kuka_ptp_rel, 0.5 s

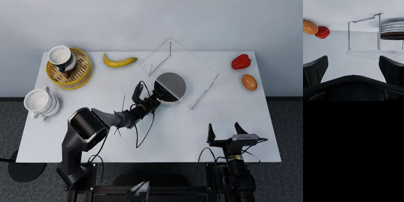R joints 1 1 3 2 19 -5, 180 -292 144, 95 2 -31, -4 100 -4, 100. L joints -45 117 -48 0 -42 -90, 350 -44 48, 64 -62 -45, -32 31 -90, 81. Camera -6 -1 881, 37 0 -93, 0 -100 0

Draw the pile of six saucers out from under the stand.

L: PTP_REL {A1 -0.02, A2 1.66, A3 -3.55, A4 -0.02, A5 1.89, A6 0.00}
L: GRIP(80.3)
